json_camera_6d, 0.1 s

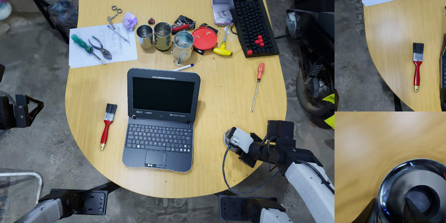R 256 133 673, -37 4 93, 52 -82 24, 28. L -357 -18 421, 2 -22 97, 100 6 -1, 98. Camera 723, 0 -27 -96
{"right": {"position": [0.256, 0.133, 0.673], "rotation": [-0.774, -0.568, -0.280, 0.517, -0.822, 0.240], "gripper": 0.028}, "left": {"position": [-0.357, -0.018, 0.421], "rotation": [0.058, -0.973, -0.224, 0.998, 0.062, -0.010], "gripper": 0.098}}

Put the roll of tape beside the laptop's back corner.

{"right": {"position": [0.258, 0.130, 0.685], "rotation": [-0.770, -0.573, -0.279, 0.531, -0.819, 0.216], "gripper": 0.027}, "left": {"position": [-0.357, -0.018, 0.421], "rotation": [0.058, -0.973, -0.224, 0.998, 0.062, -0.010], "gripper": 0.098}}
